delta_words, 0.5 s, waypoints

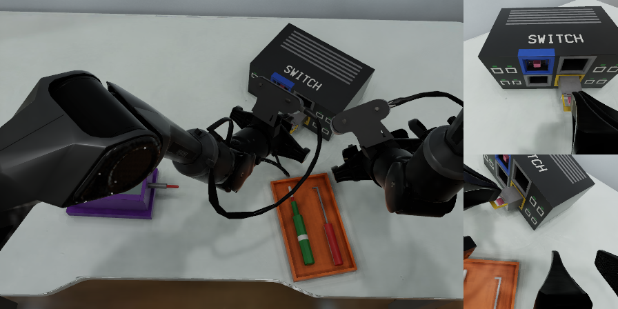R 230 608 348, 7 71 70, 92 -31 23, 47. L 103 642 416, 50 55 67, 80 0 -60, 0. Camera 707, 1 88 48, 100 -1 0

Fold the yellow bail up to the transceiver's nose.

R right 0 open 1 L left 2 down 41 near 6 tipnear 2 tipleft 2
